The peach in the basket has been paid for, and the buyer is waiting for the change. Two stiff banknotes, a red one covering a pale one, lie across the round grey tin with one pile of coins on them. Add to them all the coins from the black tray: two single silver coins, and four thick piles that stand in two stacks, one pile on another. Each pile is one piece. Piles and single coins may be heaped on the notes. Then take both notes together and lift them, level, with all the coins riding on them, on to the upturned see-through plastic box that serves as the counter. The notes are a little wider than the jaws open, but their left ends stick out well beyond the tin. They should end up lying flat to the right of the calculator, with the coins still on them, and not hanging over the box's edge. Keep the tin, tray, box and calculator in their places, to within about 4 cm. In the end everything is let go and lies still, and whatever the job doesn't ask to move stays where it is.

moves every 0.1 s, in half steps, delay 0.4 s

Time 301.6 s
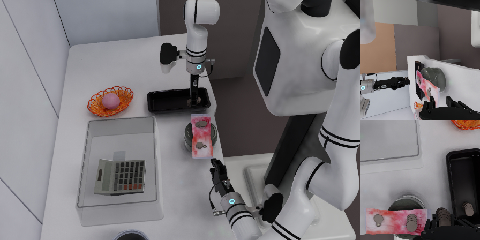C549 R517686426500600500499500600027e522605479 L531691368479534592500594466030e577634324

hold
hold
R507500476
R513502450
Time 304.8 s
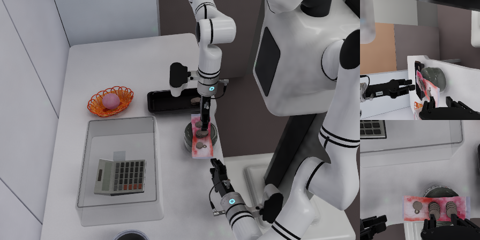C549 R525685401500600499499501600037e519602454 L531691368479534592500594466030e577634324

R493502556
R494508554500498500500e518508554
R497516563e527512566
R496520576502500501500
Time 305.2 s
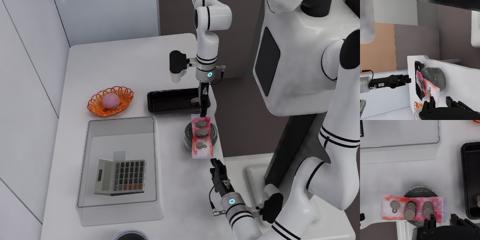C549 R524685418500600500495500600037e519602470 L531691368479534592500594466030e577634324

R495514553
R496518551500498500507
R497524558499496502507
R496528571502498501505
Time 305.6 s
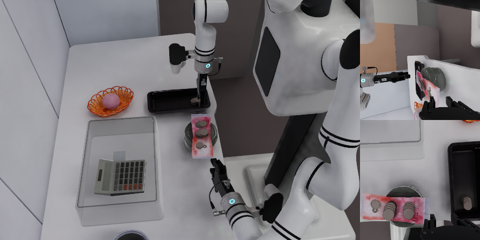C549 R524687429500600500492500600037e523603482 L531691368479534592500594466030e577634324

R496520551
R496522539
R497526530
R498526529e526514519
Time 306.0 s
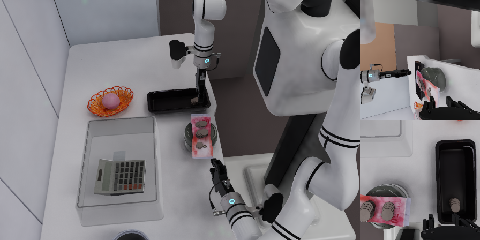C549 R524692440500600500489500599043e527603493 L531691368479534592500594466030e577634324

R499520522e522514515
R500516516
R500514512500498500500
R500512512
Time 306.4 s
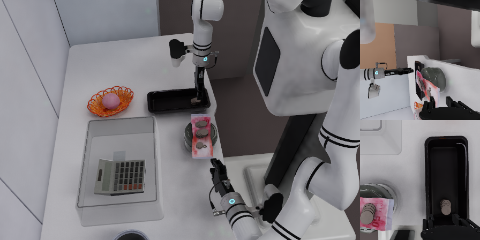C549 R523696448500600500489500599044e532603499 L531691368479534592500594466030e577634324

R499508511
R499508511
R499508511
R499510511
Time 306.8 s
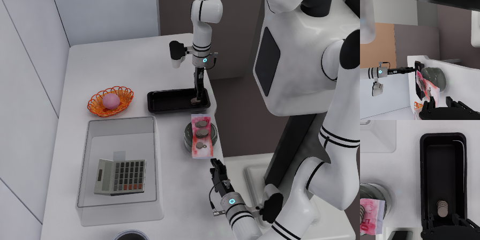C549 R523700450500600500488500599044e535605501 L531691368479534592500594466030e577634324

R498506508
R499502506
hold
hold
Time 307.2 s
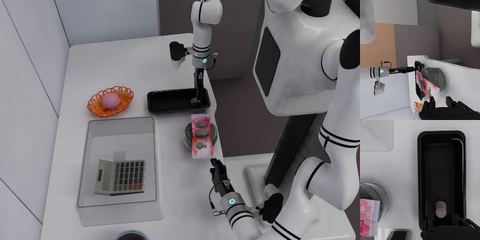C549 R523701452500600500488500599044e536605502 L531691368479534592500594466030e577634324

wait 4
R497518501500504500500
R493536500500506500500
R498542496
R500538493498502499500
R501530494
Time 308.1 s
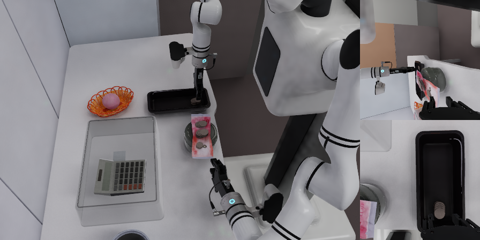C549 R523702453500600500488500599044e537605502 L531691368479534592500594466030e577634324

R500526496
R503514495500500500468
R503504495500500500468
R502500497498500499479
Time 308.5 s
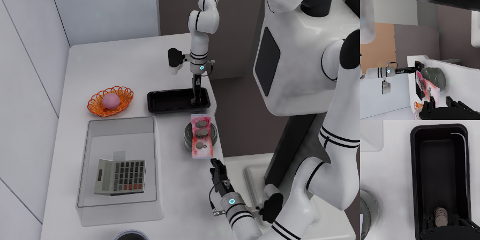C549 R521710453500600501491499600044e538609501 L531691368479534592500594466030e577634324

R501500498500500500486
R501500498500502500486
R501500498500500500486
R501480498
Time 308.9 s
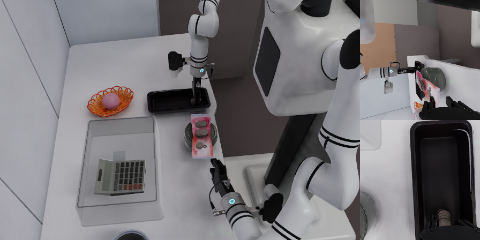C549 R522712453500600500492500600027e539610500 L531691368479534592500594466030e577634324

R501462498
R495434488e490484506
R494416478502502501490e481482496
R497430457500504500490
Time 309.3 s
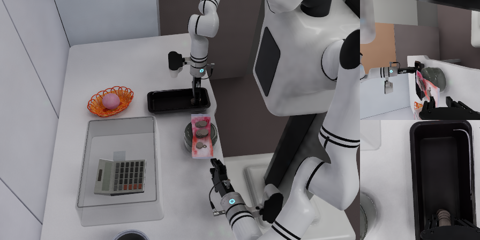C549 R521712453500600500492500600027e539610500 L531691368479534592500594466030e577634324

R499452446500504500490
R502464436499502502490
R502468432499502502490
R501472438
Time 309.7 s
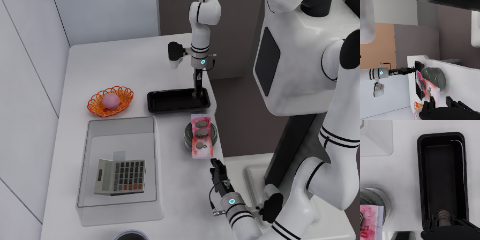C549 R522699449500600500494500600027e536608499 L531691368479534592500594466030e577634324

R500474447500502500490
R501478459
R500486472e494510474
R501490478e499510481
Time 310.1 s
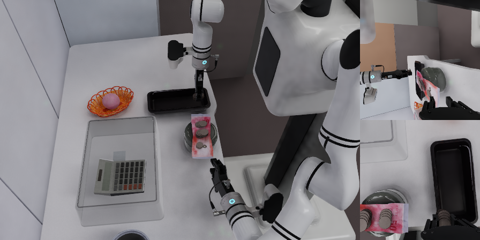C549 R522692438500600500497500600027e529608490 L531691368479534592500594466030e577634324

R502492480500502500490
R500490479
R498490483
R499492486499502502490
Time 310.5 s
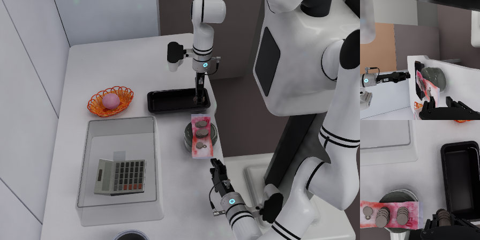C549 R522688431500600501498499600027e526609483 L531691368479534592500594466030e577634324

R499494486
R498494487
R498492487
R499494490
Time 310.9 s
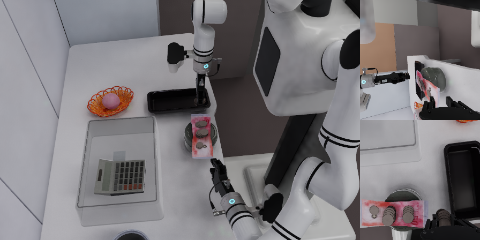C549 R523687428500600501498499600027e525609480 L531691368479534592500594466030e577634324

R500496493
R498498496
hold
hold
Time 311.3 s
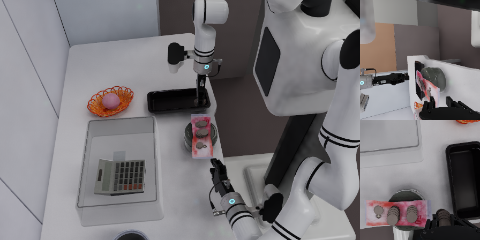C549 R523686425500600500499500600027e524609478 L531691368479534592500594466030e577634324

hold
hold
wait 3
R501496473
R504494449
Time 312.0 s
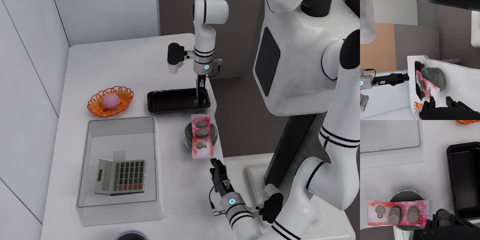C549 R523685425500600500499500600027e524609476 L531691368479534592500594466030e577634324

R507492428
R508494426
R507504444
R504514465
R502524485
R502528492
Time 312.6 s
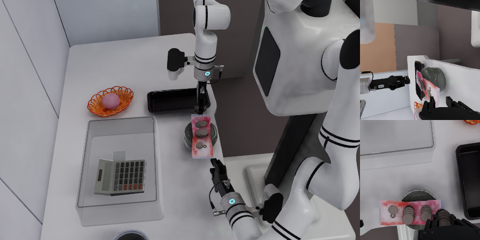C549 R523685417499600501500499600027e522609469 L531691368479534592500594466030e577634324

R501526498
R500522500
R500514500498500499514
R502506501499500497511
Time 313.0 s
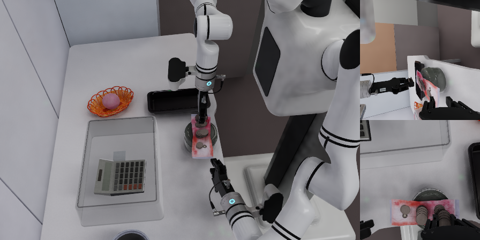C549 R523687409499600500499500600027e522609461 L531691368479534592500594466030e577634324

R499502502500502500508
hold
hold
hold
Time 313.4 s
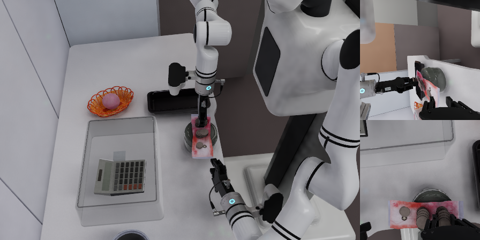C549 R524691408500600500499500600033e523611461 L531691368479534592500594466030e577634324

R501486503
R501468503
R496456502e480470498
R494456503e480468498
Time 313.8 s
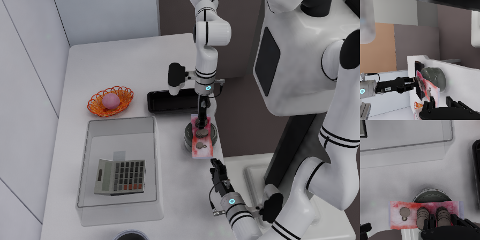C549 R523691408500600500500500600037e523611461 L531691368479534592500594466030e577634324

R484456521496498500500
R477456540491498500500
R470464561490502501500
R468468564487502502500
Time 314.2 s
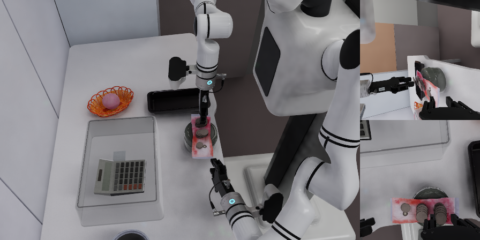C549 R524685409500600500500500600037e522608462 L531691368479534592500594466030e577634324

R468470564487502499500
R468470564487502499500
R470472561488502500500
R475478552491502500500e532494565
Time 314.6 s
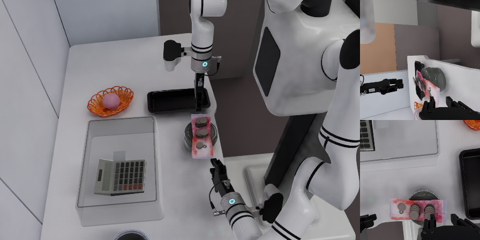C549 R521677415500600494498506600037e520604471 L531691368479534592500594466030e577634324

R479482541493502500500e528498548
R487486534494502499500
R489488528
R490490522496502500500
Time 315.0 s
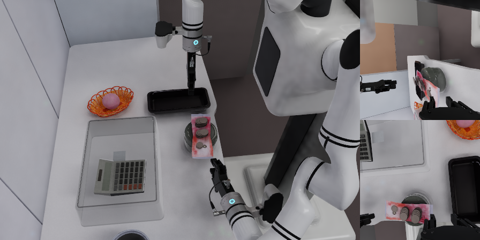C549 R515671426501599484496516599037e525601490 L531691368479534592500594466030e577634324

R491492516
R492494514497502501500
R494494510
R494494510496502500500
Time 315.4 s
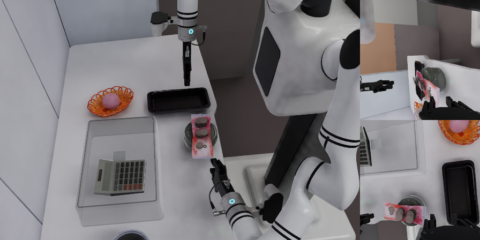C549 R511668434501598480496520598037e529600498 L531691368479534592500594466030e577634324

R495494509
R494496510
R496496507
R495496504
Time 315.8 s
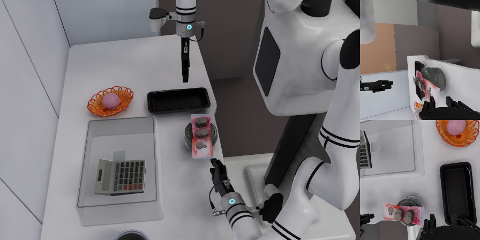C549 R510667436501598478497522598037e531599501 L531691368479534592500594466030e577634324

hold
hold
hold
hold
